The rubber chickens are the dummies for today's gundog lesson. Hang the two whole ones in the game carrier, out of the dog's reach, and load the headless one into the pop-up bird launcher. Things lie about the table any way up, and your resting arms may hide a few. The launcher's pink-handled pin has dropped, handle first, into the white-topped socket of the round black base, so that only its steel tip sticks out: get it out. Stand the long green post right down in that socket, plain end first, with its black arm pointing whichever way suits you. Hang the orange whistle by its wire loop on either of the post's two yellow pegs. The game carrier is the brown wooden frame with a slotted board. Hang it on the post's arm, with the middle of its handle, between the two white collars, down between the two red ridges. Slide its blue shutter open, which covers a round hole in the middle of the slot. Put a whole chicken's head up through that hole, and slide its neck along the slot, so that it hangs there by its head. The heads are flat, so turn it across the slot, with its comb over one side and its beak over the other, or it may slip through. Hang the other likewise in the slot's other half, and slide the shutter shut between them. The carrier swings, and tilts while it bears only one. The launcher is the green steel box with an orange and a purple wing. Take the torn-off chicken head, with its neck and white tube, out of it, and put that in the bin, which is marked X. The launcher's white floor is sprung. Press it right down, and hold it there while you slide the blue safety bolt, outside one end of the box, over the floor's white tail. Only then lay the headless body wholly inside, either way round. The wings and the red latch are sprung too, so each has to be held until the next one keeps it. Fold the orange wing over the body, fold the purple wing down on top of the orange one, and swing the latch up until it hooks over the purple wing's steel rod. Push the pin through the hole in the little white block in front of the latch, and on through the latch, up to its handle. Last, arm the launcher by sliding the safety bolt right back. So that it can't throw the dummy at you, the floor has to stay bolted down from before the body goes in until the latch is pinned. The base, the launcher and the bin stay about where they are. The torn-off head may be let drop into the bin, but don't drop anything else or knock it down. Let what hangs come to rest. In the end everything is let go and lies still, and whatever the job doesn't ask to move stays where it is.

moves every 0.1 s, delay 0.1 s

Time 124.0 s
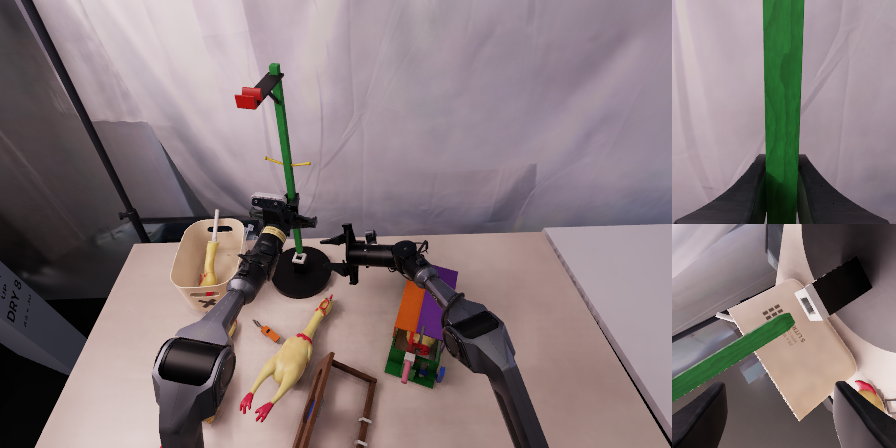C545 R488685405412535532513582445059 L469646420522501597597501478016

L497506500
L497505500501499499490
L498503500
hold
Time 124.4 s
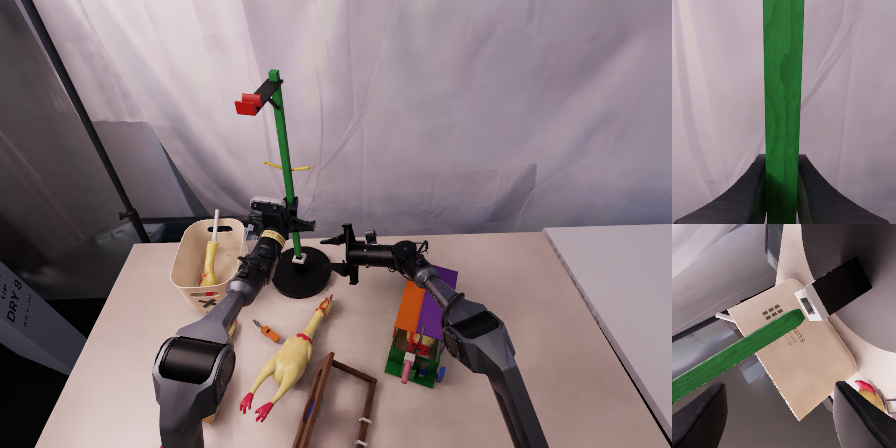C545 R488685405412535532513582445059 L468648420522501598598501478016

hold
L500497500
L500497500
hold
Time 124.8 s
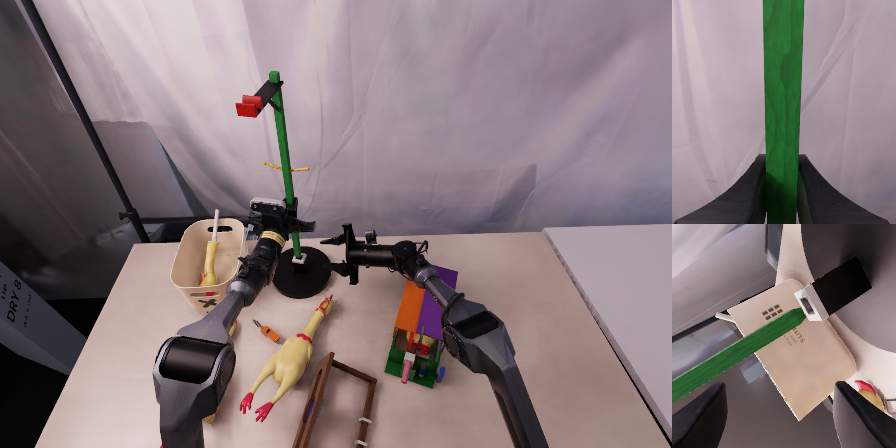C545 R488685405412535532513582445059 L468648420522501598598501478016

hold
hold
hold
hold
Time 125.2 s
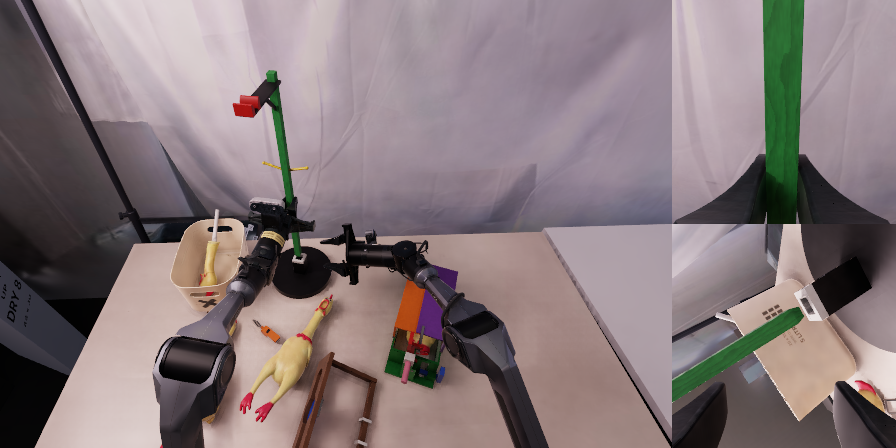C545 R488685405412535532513582445059 L467648420521500598598501479016

L500503500
L500505500
L500507500
L500509500
L500509500
L500508500
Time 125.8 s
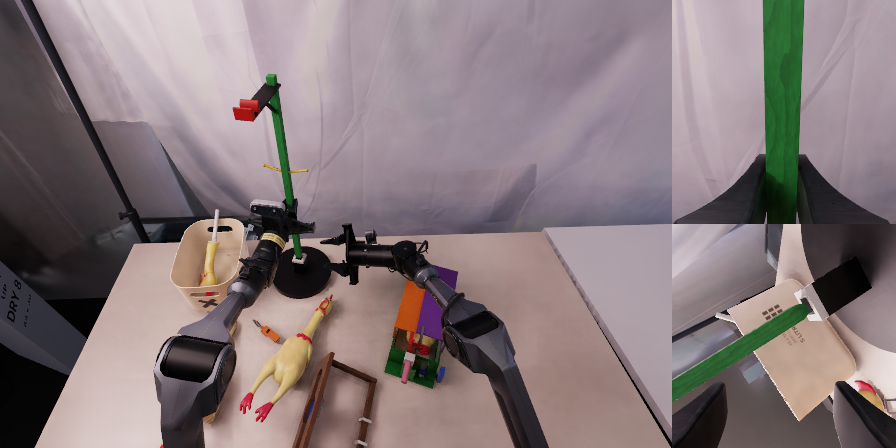C545 R488685405412535532513582445059 L467650420521500598598500479016

L500507500
L500507500
L500507500
L500507500
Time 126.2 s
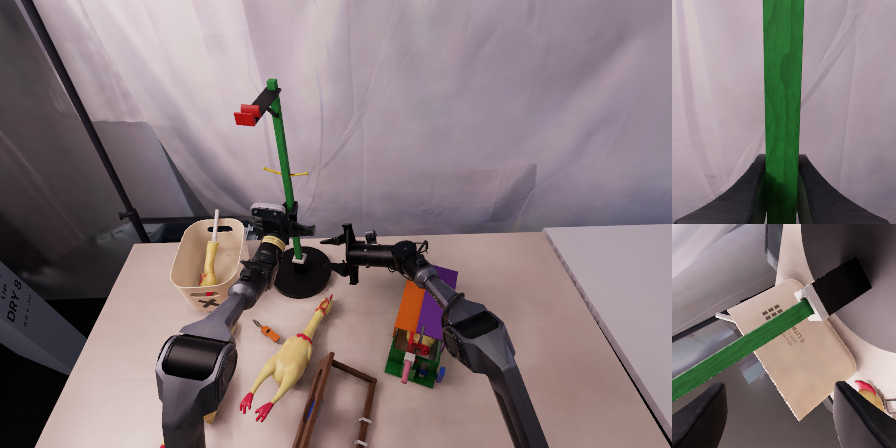C545 R488685405412535532513582445059 L467652420521500598598500479016

L500505500
L500503500
L500502500
hold
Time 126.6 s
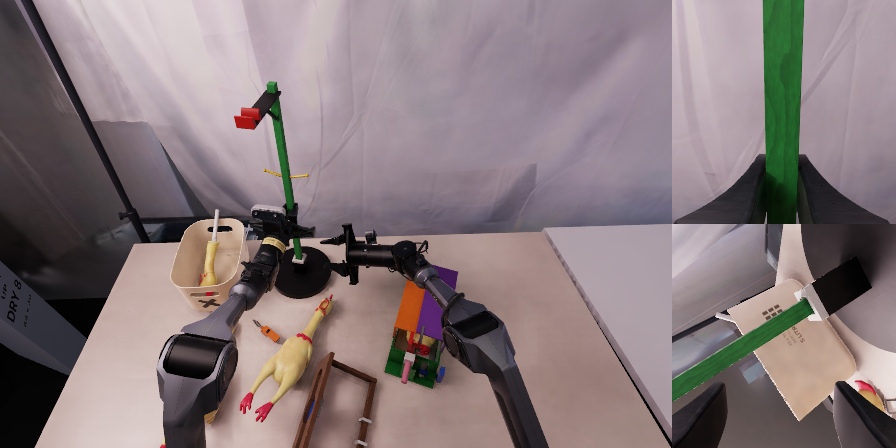C545 R488685405412535532513582445059 L467653420521499598598500479016

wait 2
L500508500
L500515500
L501520500
L501521500
L500514500
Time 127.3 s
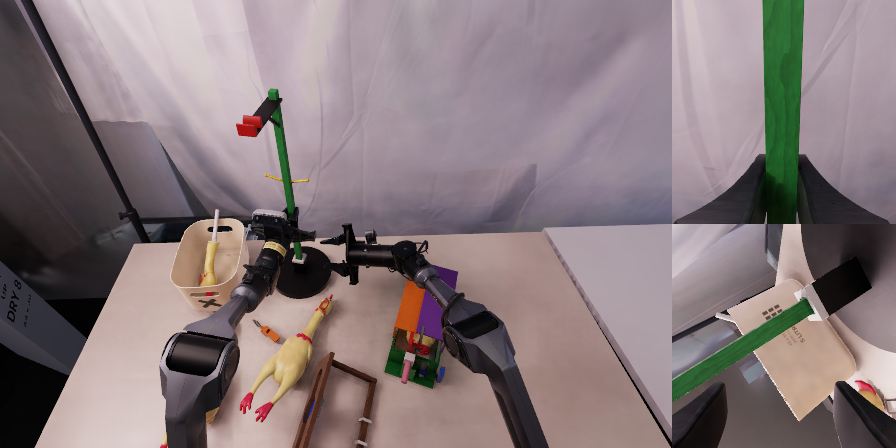C545 R488685405412535532513582445059 L467658419521499598598500479016

L500512500
L500511500
L500509500
L500509500
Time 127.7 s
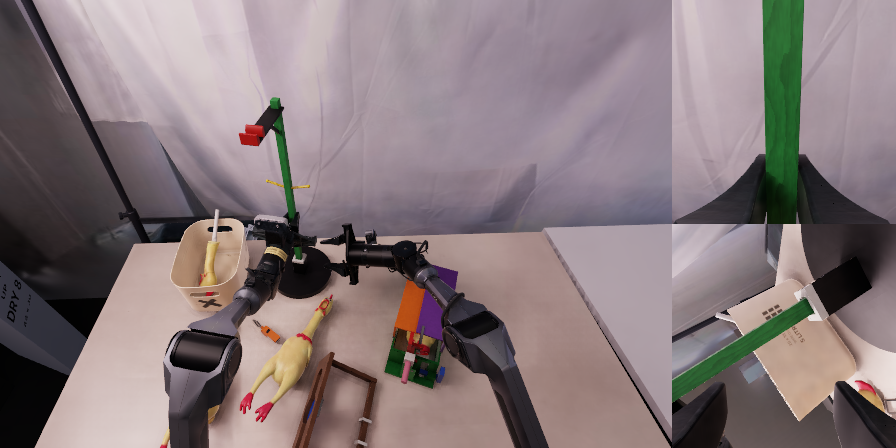C545 R488685405412535532513582445059 L468662419522500598598501478016

L500509500
L500508500
L500508500
L500509500
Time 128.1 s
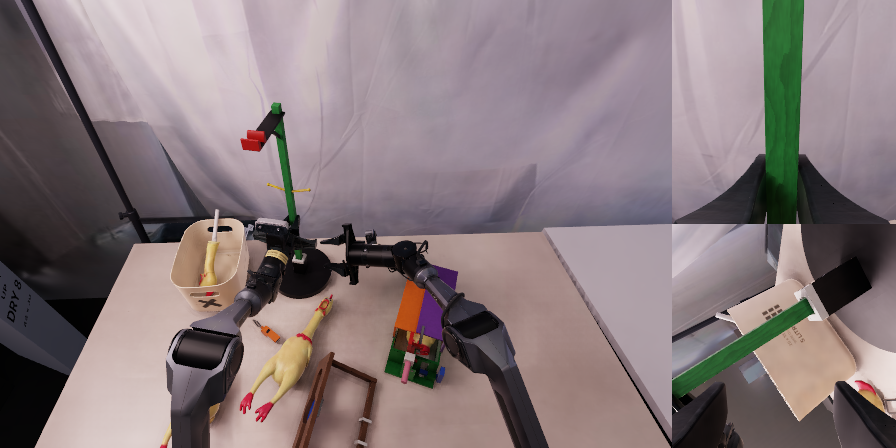C545 R488685405412535532513582445059 L468664419522500598598501478016

L500508500
L500506500
L500505500
L500504500
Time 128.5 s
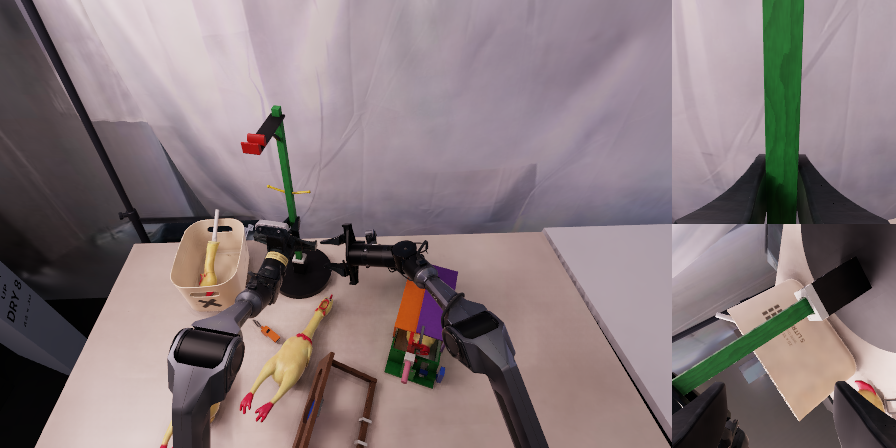C545 R488685405412535532513582445059 L468665419522499598598501478016

L500504500
L500505500
L500505500
L500504500
L500504501
L500504501
L500504500
L500503500
L500503501
L500503500
L500503500
L500503500
L500503500
L500503500
L500503500
L500503500
L500502500
L500502500
L500504500
L500506500
L500506501500500500530
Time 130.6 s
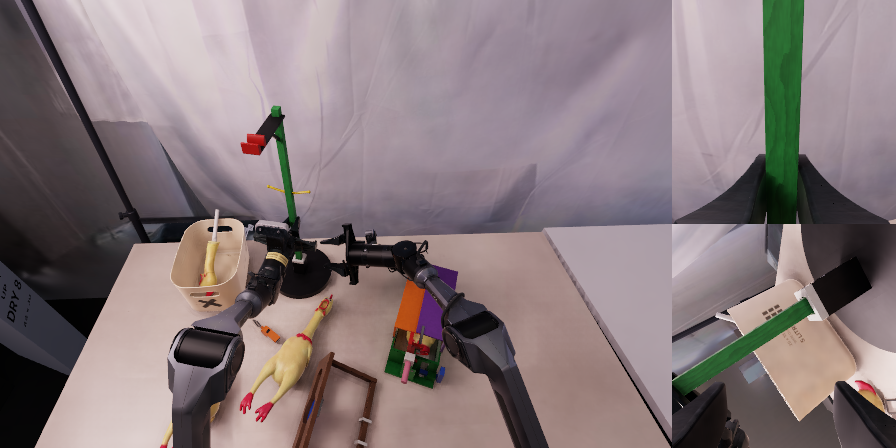C545 R488685405412535532513582445059 L467665419522498598598501478016

L500506500500500500530
L500504500500500500522
L500493499
L500487499
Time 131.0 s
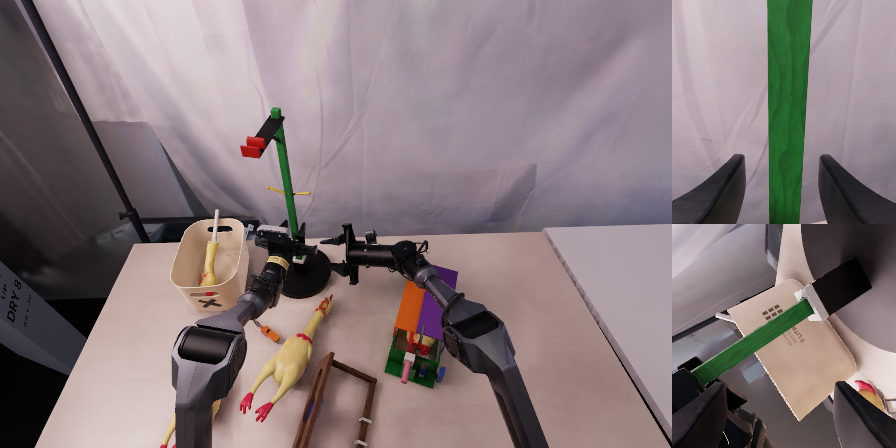C545 R488685405412535532513582445059 L467671420521502598598500479044

L500486499503500500500
L500487499
L500488499
L500490499
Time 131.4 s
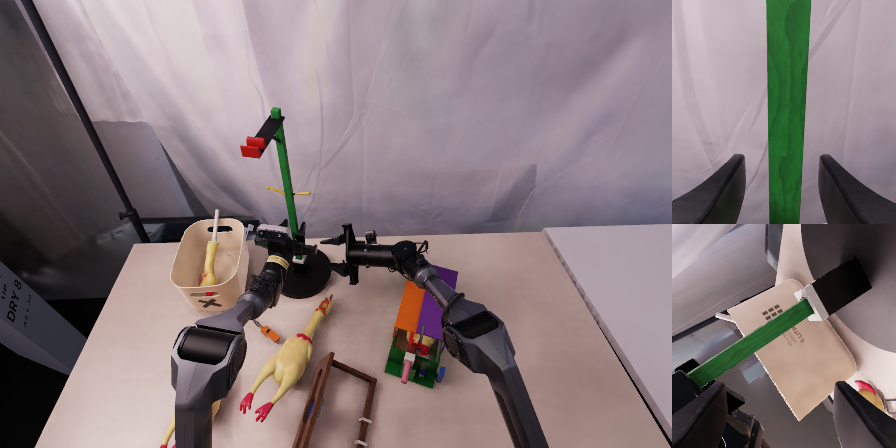C545 R488685405412535532513582445059 L467669419521500598598501479044

R499499492506496496468 L496494485
R499497484512492492468 L492497471
R500497478516489488482 L490501468495500498492
R499497475518488487500 L490504471490499496492
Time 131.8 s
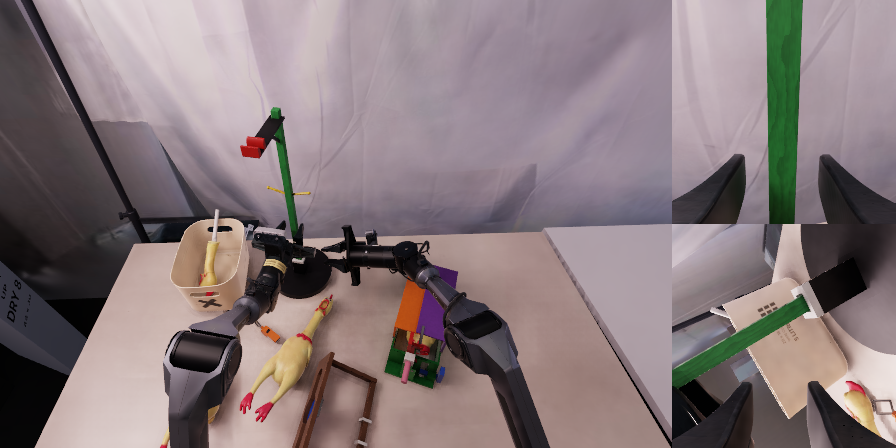C545 R489685402412537531520586453028 L466667412522500598598501478040

R499500472518486486500 L492509481484498493500
R499504470518485485500 L493517489479497492500
R500506467517484484500 L492524493475495491500
R500507465517483484500 L491529493474494491500
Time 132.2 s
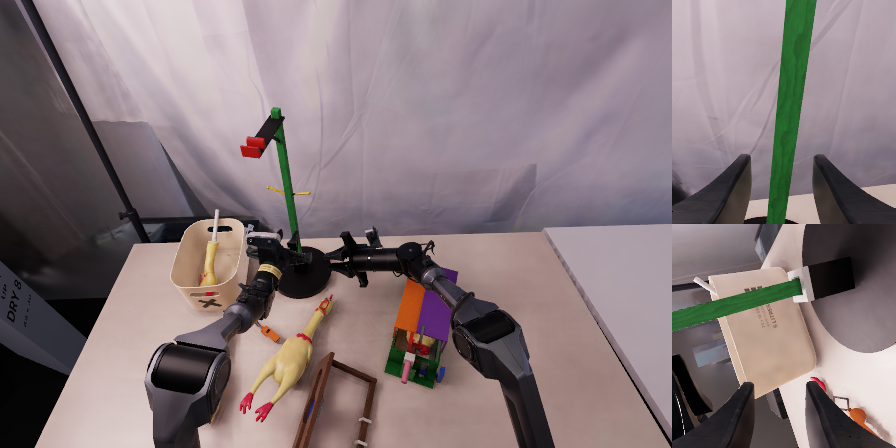C545 R491684395415544528538589474028 L464669407519516597598489482037

R500507464517482485500 L490529493475493491500
R500507464517482485500 L489527492476492491500
R501508463516482486500 L489527491476491491500
R501507463516481486500 L488527490476490491500
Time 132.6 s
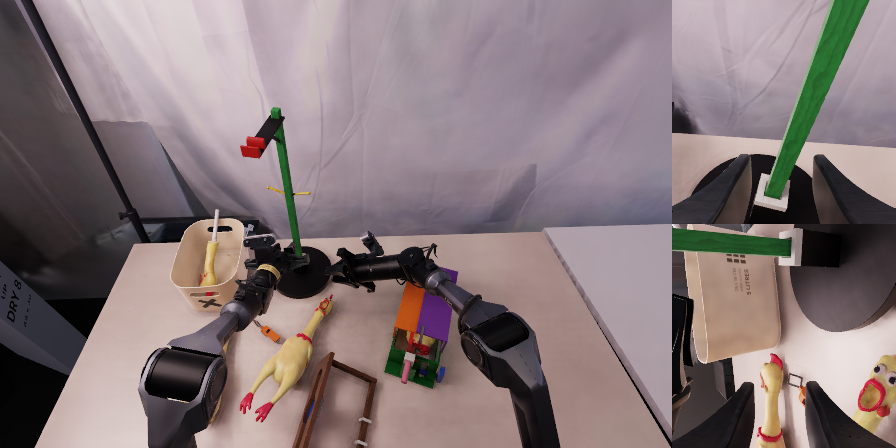C545 R493686385418553522554584499028 L461678404515540591597476495037

R502507463516481486500 L488527488477490491500
R502506462516481486500 L488527486477489491500
R502506462516481487500 L489527484477488492500
R501506462516481488500 L489526482477487493500
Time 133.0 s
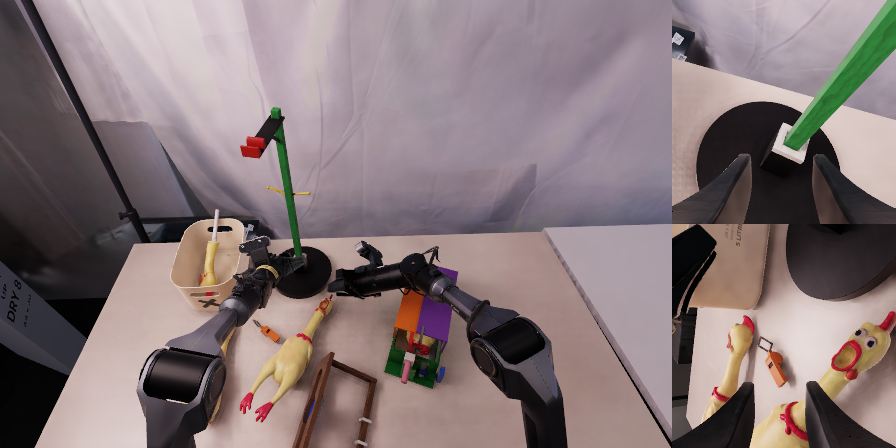C545 R495687375421559517562576521028 L459686400510557581594468511037

R502506464517481488500 L489526480477487494500
R503506465517481488500 L490527478477487496500
R504506467517481488500 L491527476477487496500
R504506468517482488500 L491528474477486496500
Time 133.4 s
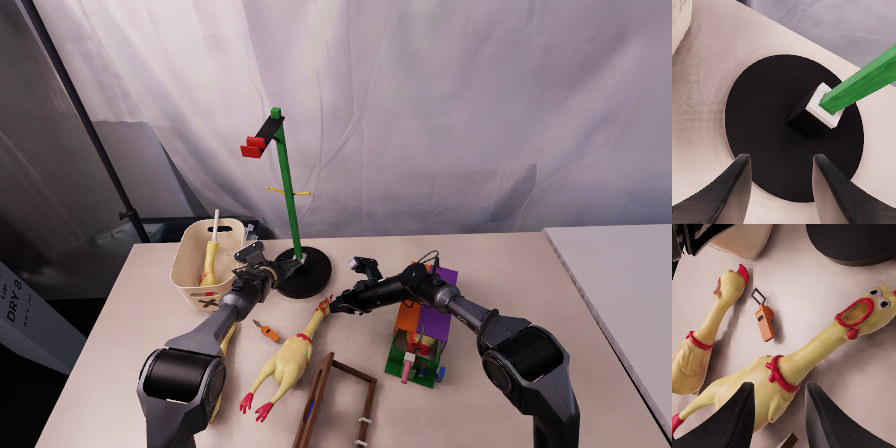C545 R496687362426566512562561549028 L456693392504576565587466534037

R505507469518482489500 L492528472476486497500
R505508469518482489500 L493527470476485498500
R507510470518482489500 L493524467476485499500
R508511471518482489500 L493523465477484500500
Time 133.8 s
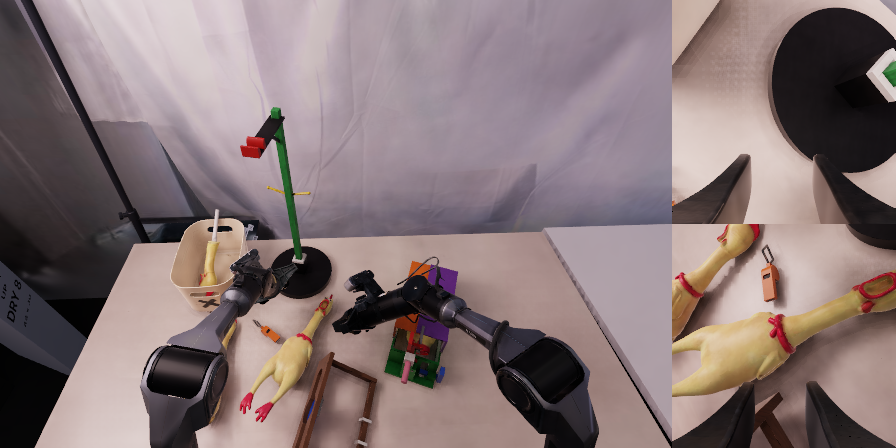C545 R498689351431572511556543571028 L453699383499589546579473555037

R510514473518482488500 L491521464477484502500
R512516474518482488500 L490519463477484503500
R514519476517483488500 L489516462478485504500
R514519479515485489500 L488514465481486506500
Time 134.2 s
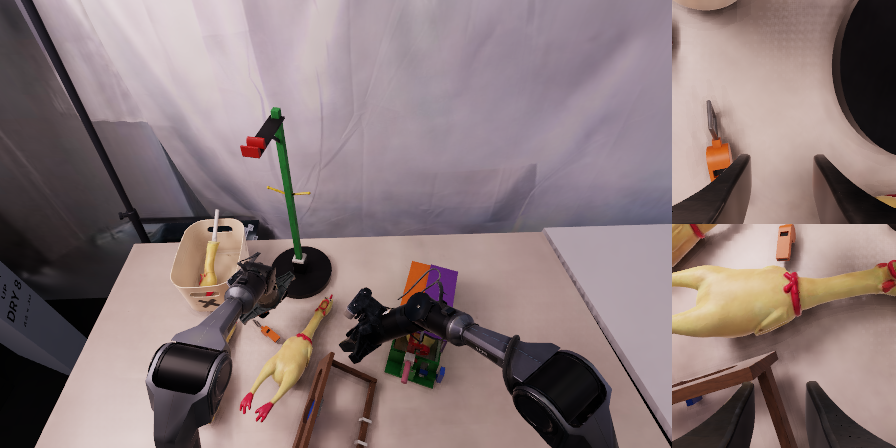C545 R503693342437577512544522587028 L452704372493597523568487573037

R512517484512488491500 L489512471484489506500
R510515489509491492500 L492508481490493505500
R509513491508492493500 L495506490494497503500
R508511493507494494500 L496504495496499503500
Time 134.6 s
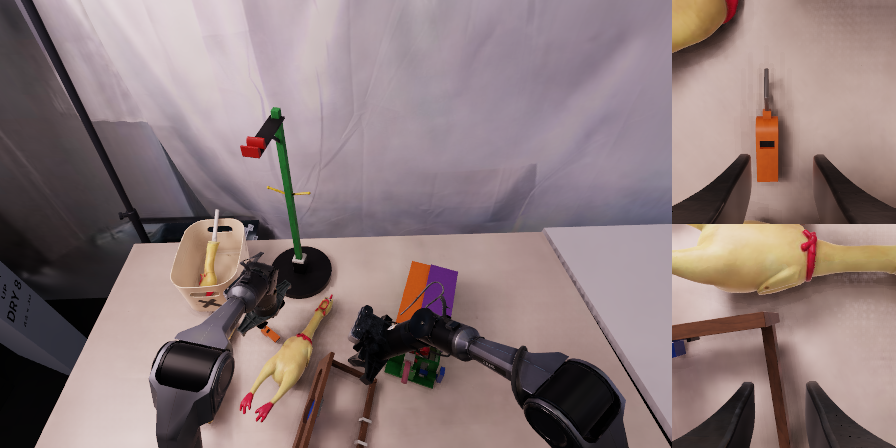C545 R507697338442580514536509593028 L450705366489599512561497579037

R507510494505494495500 L497504495497500503500
R505508494504495496500 L497504496497500502500
R505508494504495496500 L497504496497499502500
R505508495504496496500 L497504496497499502500
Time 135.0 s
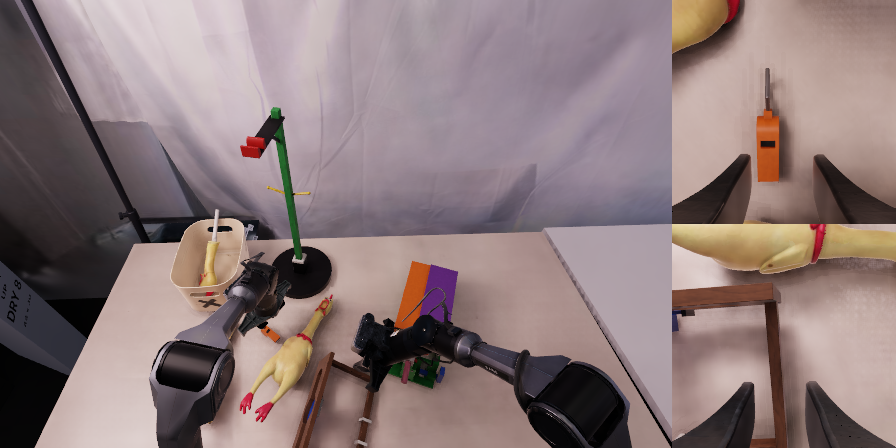C545 R509700336444582515531504595028 L450706366488599511561498579037

R505508495504496496500 L498503498
R503506496503496497500
R501504497503497497500
R500503498502498498500
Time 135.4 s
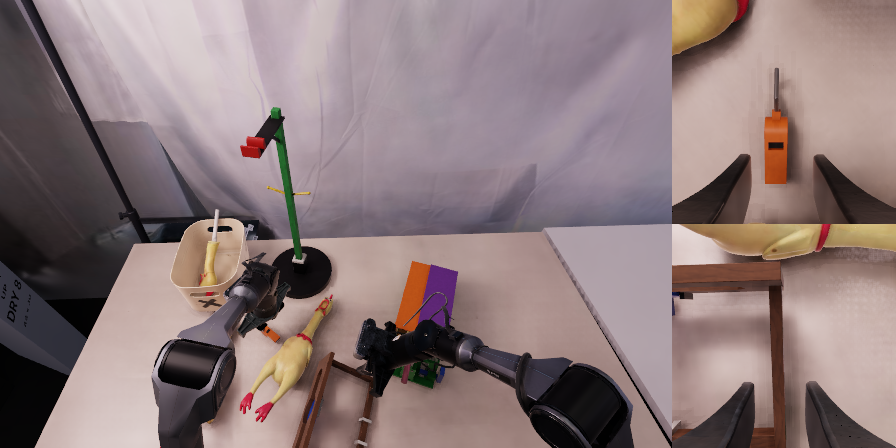C545 R510701335446582516529500596028 L450707365487599509560500580037

R500502498
R500502499
R500502498
R500502499
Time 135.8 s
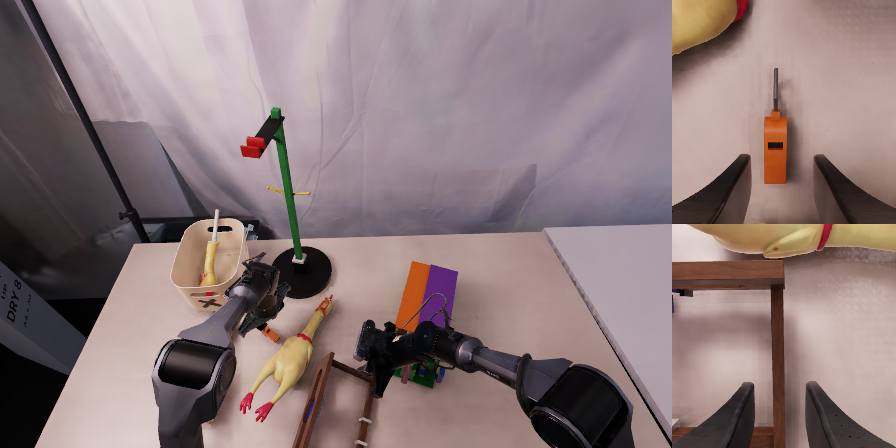C545 R510701335446583517528499596028 L450706365487599509560500580037

hold
hold
hold
R494511501 L496511499
R490519502499500499500 L494521499500501501500
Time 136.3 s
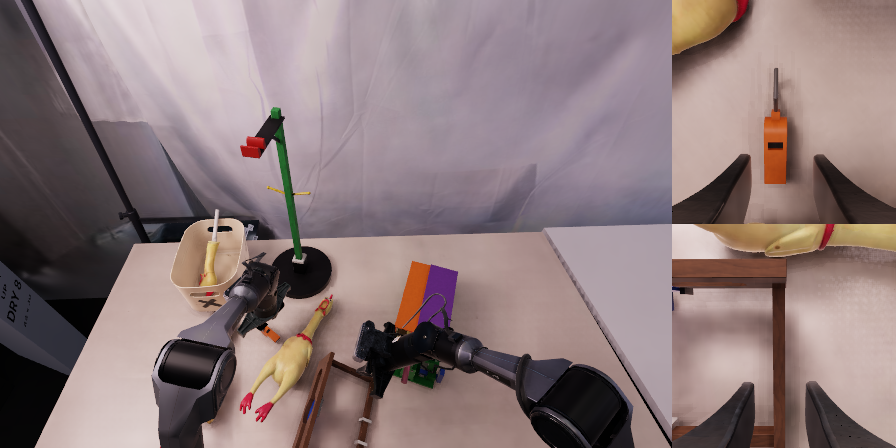C545 R510702335446583517527498596028 L450707365487599509560501580037

R487524503 L492526498
R489519504499500499500 L493523499
R489514506 L494519500
R489510506 L494516502
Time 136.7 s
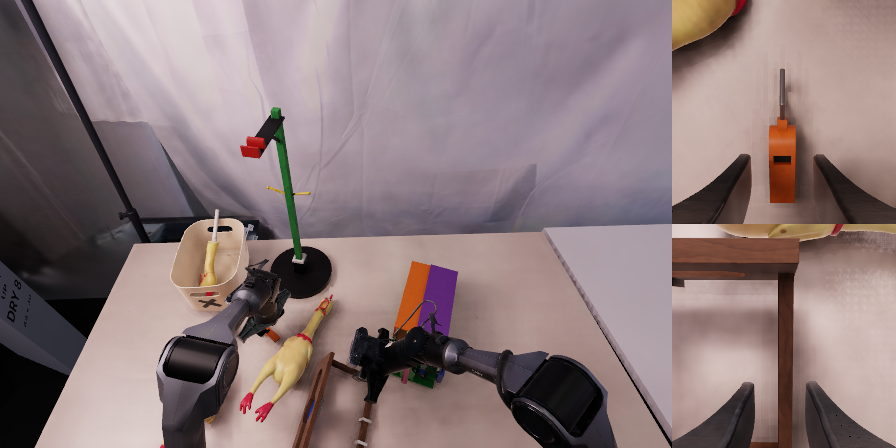C545 R507709335448584516527499596028 L448714364486599509561502579037

R490509506 L495515501
R491508505 L495513501
R492507505 L495512500
R492507505 L496511500
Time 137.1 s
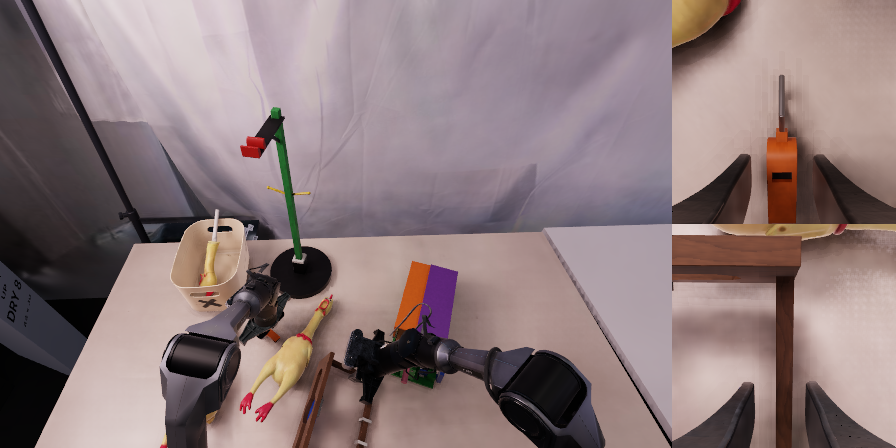C545 R505712335448584516527498596028 L448718365486599509562502579037

R492507505 L496511500
R492507505 L496511500
R493504504 L496508500
R495502504 L496506499
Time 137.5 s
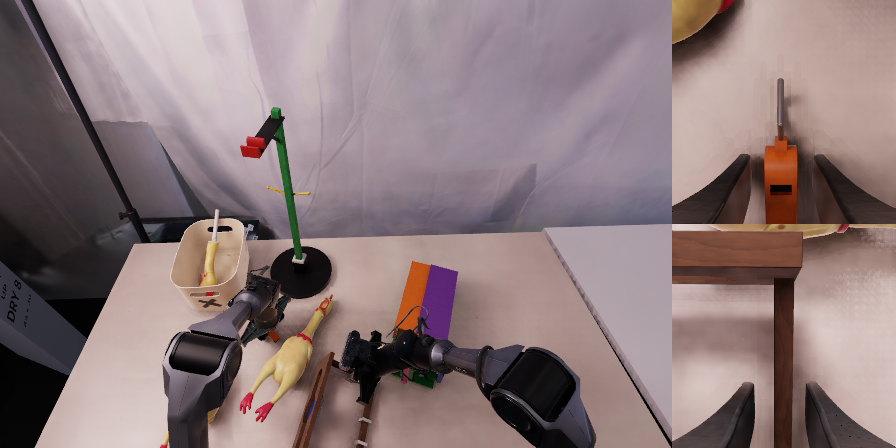C545 R504714336448584516527498596028 L448720365486599509562502579037

R496500503 L496504499
R497500503 L496503499
R497500503 L496503499
R497500503 L497503499
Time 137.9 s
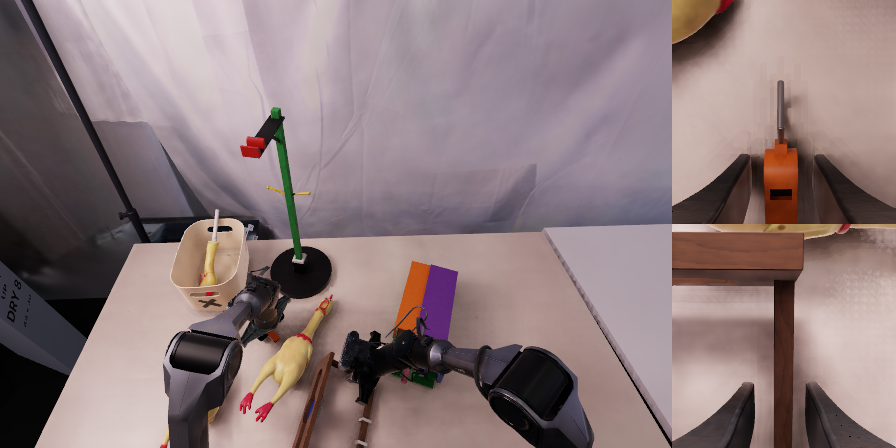C545 R503714336448584516527498596028 L447721365486599509561502579037

R497500502500501501472 L497502499499500500463
R498500502500501500472 L499501499499500500463
R499500501500500500487 L499500499500500500479
R500500501500500500491 L500500500500500500483
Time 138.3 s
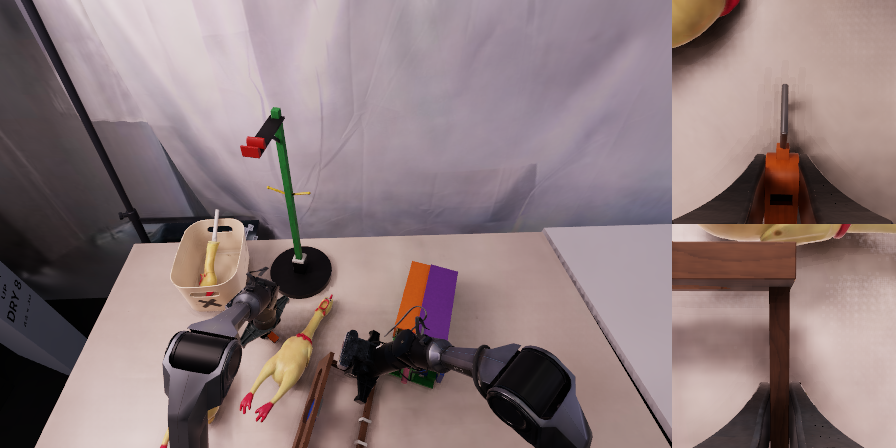C545 R503714337448584516527498596009 L447721365486599509561502579018

R500500500500500500491 L500500500500500500483
R500500500500500500491 L500500499500500500483
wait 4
L500486499
L500471499
L500461508505504501490
L501455518510508501490
L501456528516512502490
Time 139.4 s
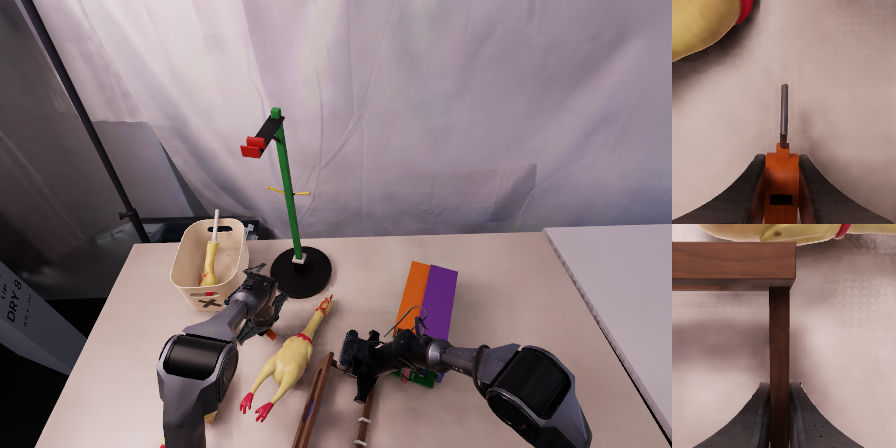C545 R503714337448584516527498596009 L446713366485598512563500578018

L501459533519514502490
L502458537521515503490
L502457537522515503490
L501468526515510502490
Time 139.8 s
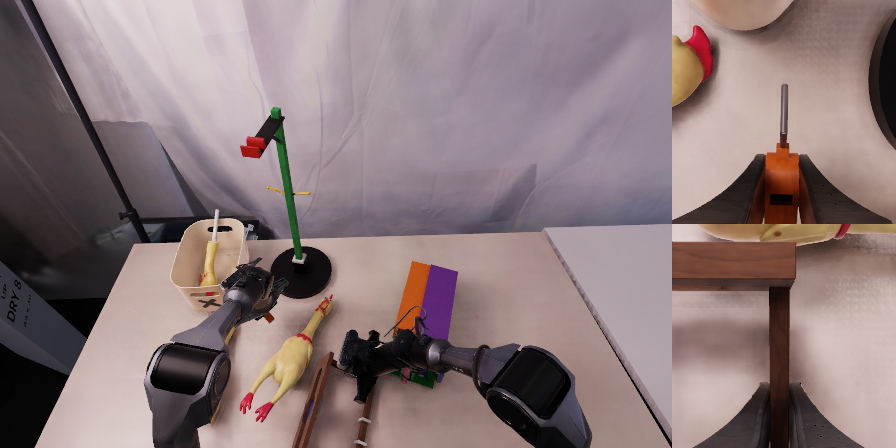C545 R503714337448584516527498596009 L446702375485594532574489566018

R500486500 L501465525516510503490
R500472499 L500461527518511504490
R499459495498502502491 L501452531522513504490
R497449490495503504491 L500448531523514504490
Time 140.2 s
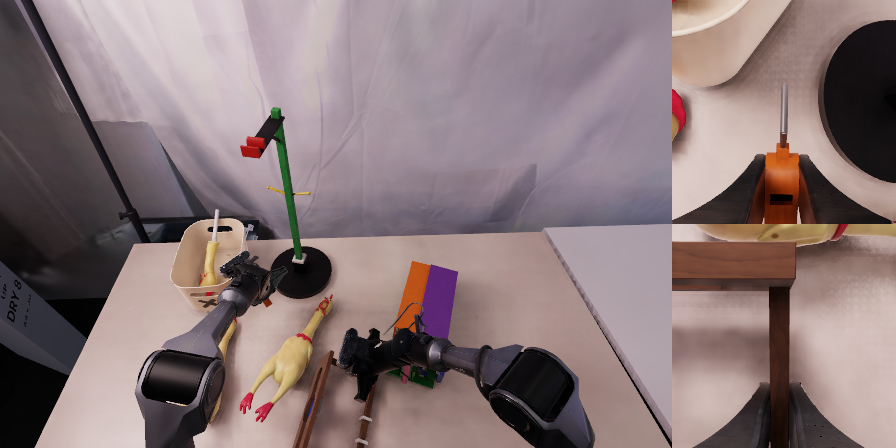C545 R503710337449584517527497596009 L445693383487586549582482555018

R494451481489507508491 L500448529523514505490
R494456475484510510491 L501448527523514505490
R494461472482512511491 L501449525523513505490
R494462471481513512491 L502448524523513505490
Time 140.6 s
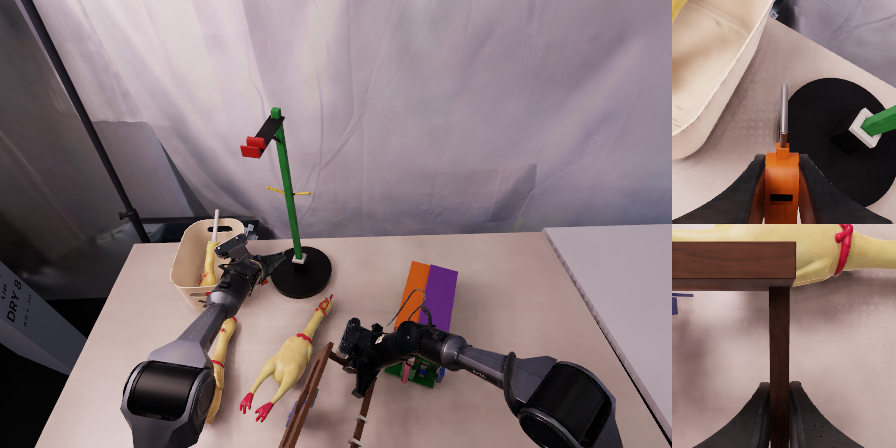C545 R502698333445583512534509594009 L444681390490574567589476539018

R495464472481514511491 L503449523524512506490
R497466473480515511491 L504450522524512506490
R499469474479516510491 L505452520524513505490
R499470475479516510491 L506453519524513505490
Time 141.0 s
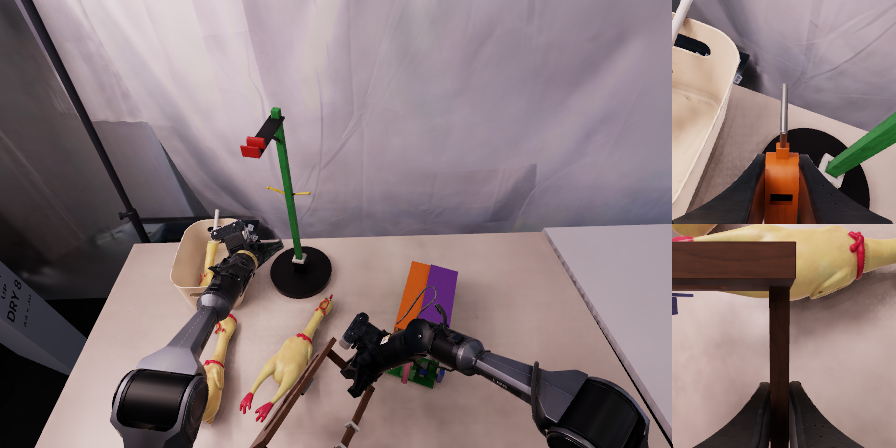C545 R501687325438578506548532582009 L444667399497553584595476519018

R499471478480516509491 L506455517524512505490
R499471480481516509491 L507457515524512504490
R500471481481516509491 L507459513524512505490
R500472481481516509491 L508462512524512506490
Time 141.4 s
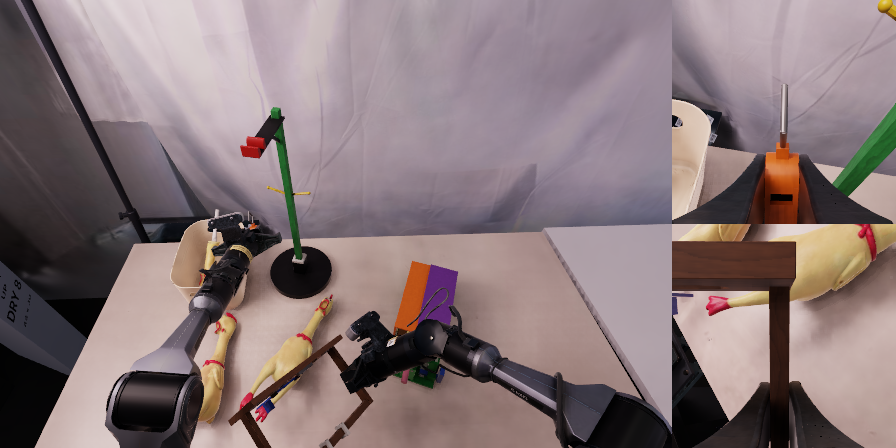C545 R501680320433574503559550563009 L445656404506532594598481500018

R500472483481516509491 L508466510524511507490
R500473484481516509491 L508471509524511507490
R500473485481516509491 L507475507523510507490
R500472485481516510491 L506476505523510508490
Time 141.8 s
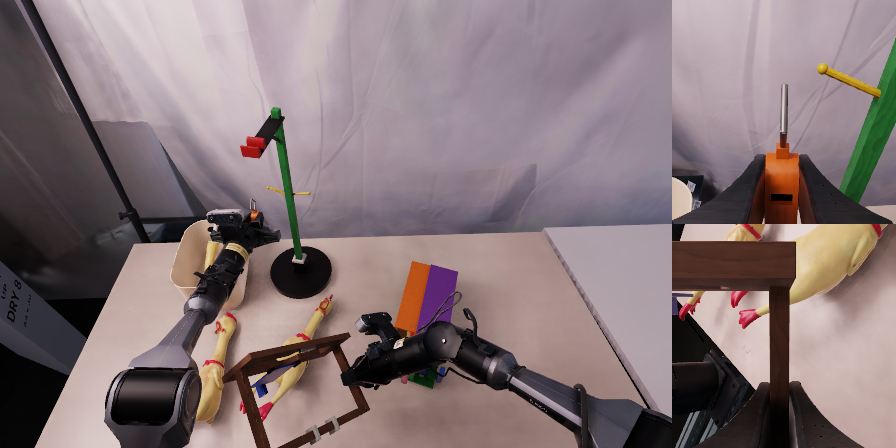C545 R501673317429570502565565540009 L447648407517510598598491484018

R499472486481516510491 L505482503516507506490
R499472487481515510491 L504487501510504503490
R499471487481515510491 L503491500505502501490
R499471487482514510491 L502492500503501500490
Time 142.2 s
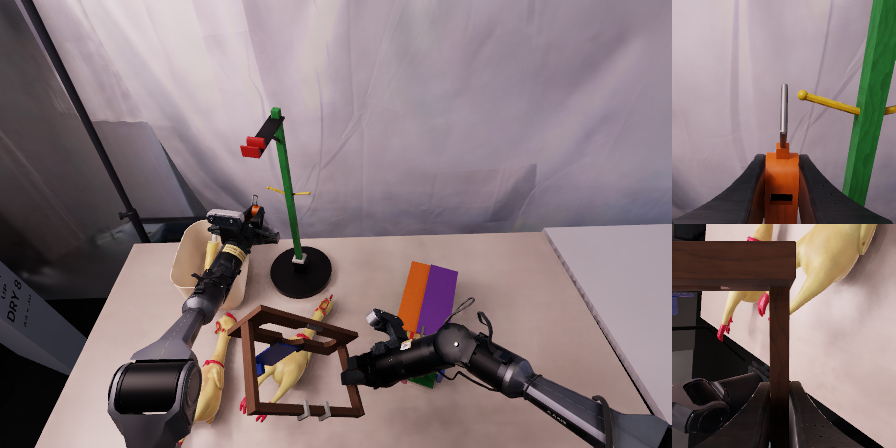C545 R501666314424565502564576513009 L448646408522499598598499478018

R499470487482514511491 L501493501
R499470487482513511491 L501493501
R499470488482513512491 L501493501
R499470488482512512491 L501494501
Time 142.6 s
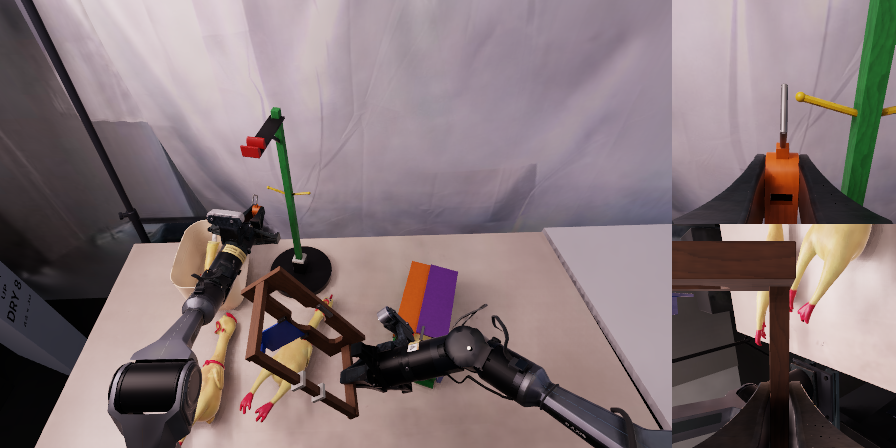C545 R501658311419558503557581486009 L448645408522499597597499478018

R499469487482511512491 L500495501
R499468488481511512491 L500496501
R499468488481510512491 L500497500
R499467488482510513491
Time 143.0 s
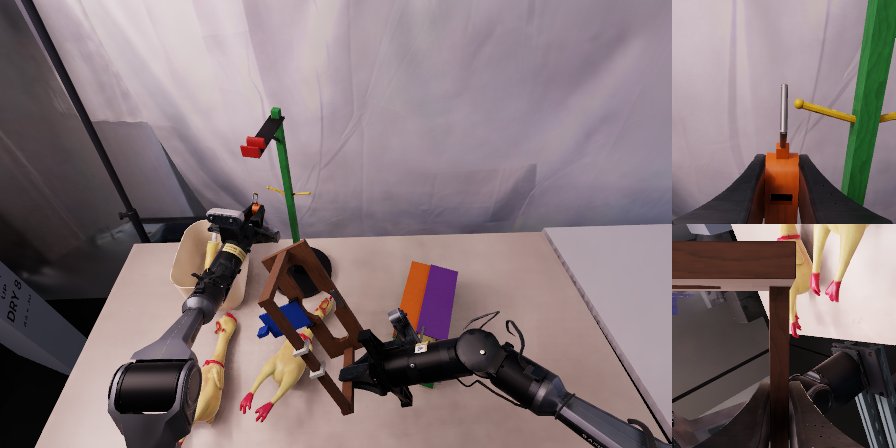C545 R500651309414550503545580460009 L448644408523498597597499477018

R499466487482509513491
R499465488483508513491
R499465489482508513491
R499465490483508514491
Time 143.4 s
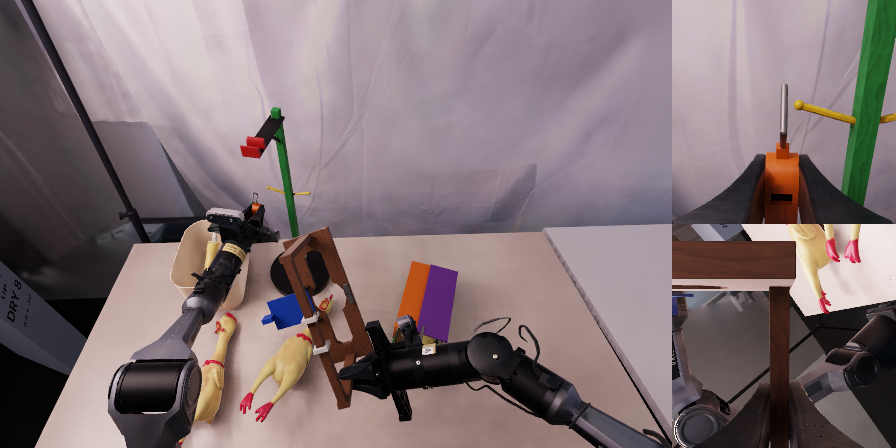C545 R499644306409542503531572438009 L448644408523498597597499477018

R500470492490505511491
R500472494491505510491
R500473496492505509491
R500473496492505509491
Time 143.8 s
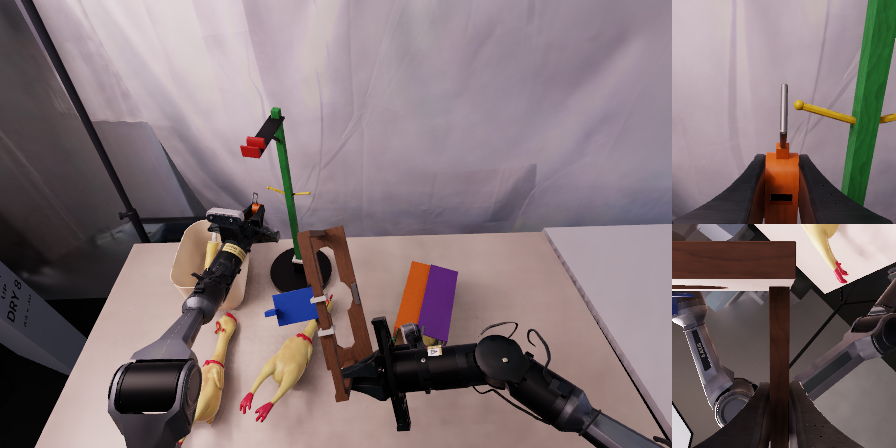C545 R499639303406535502521562425009 L448644408523497597597499477018

R501476497496504508491
R501478497497503508491
R501478498497503508491
R501478497496503508491
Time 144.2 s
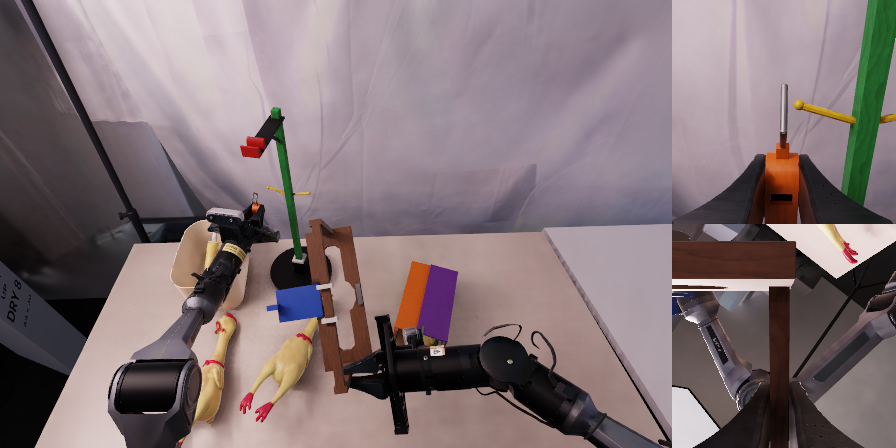C545 R498635303405530503515556418009 L448644408523498597597499477018

R501478497495503507491
R501478497495503507491
R502481497498502506491
R502483498501501505491
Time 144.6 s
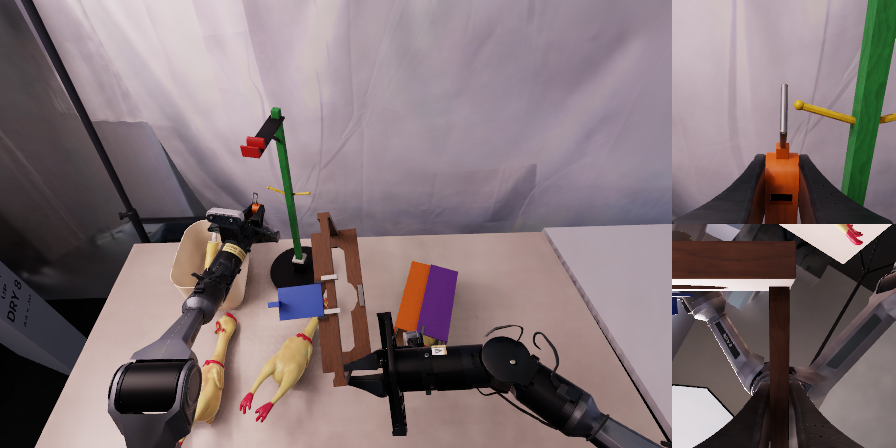C545 R498633303404528504511549413009 L448644408523498597597499477018

R502485498504501504491
R502486498504501504491
R502486498504501503491
R503487498504500503491
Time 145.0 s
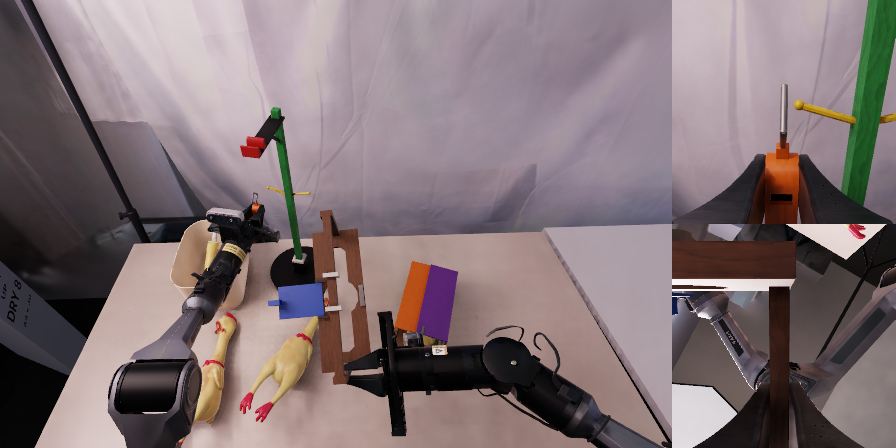C545 R498632302404526504509548413009 L448644408523498597597499477018

R502490499503500503491
R501494499503500502491
R500497499
hold
